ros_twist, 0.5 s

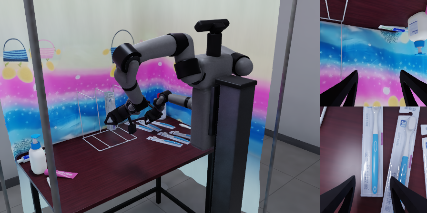R 562 -102 56, 56 11 -82, 21 -98 1, 46. L 353 298 242, 75 35 -57, -42 91 0, 55. Camera -844 991 811, 72 -61 -34, -65 -76 0

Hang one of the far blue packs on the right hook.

right_twist: {linear: {x: 0.000, y: 0.006, z: -0.010}, angular: {x: -0.01, y: -0.01, z: -0.05}}
right_gripper: {position: 0.059}
left_twist: {linear: {x: 0.000, y: 0.000, z: 0.000}, angular: {x: 0.00, y: 0.00, z: 0.00}}
left_gripper: {position: 0.056}
